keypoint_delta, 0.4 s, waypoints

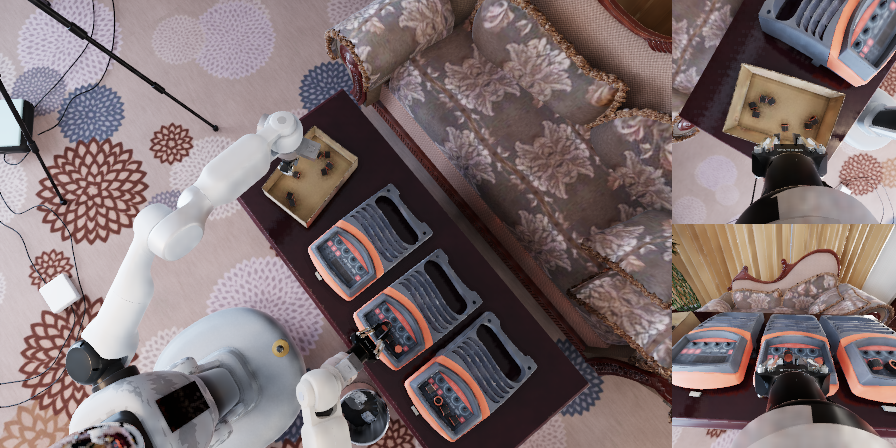R 139 1355 -18, 60 61 51, 64 1 -77, 21. L -127 1369 443, 0 100 0, -36 0 -93, 30. Camera 1447, 0 98 20, 100 0 0

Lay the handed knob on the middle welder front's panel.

R499500500509500491494500508 L500501500497499497501499505
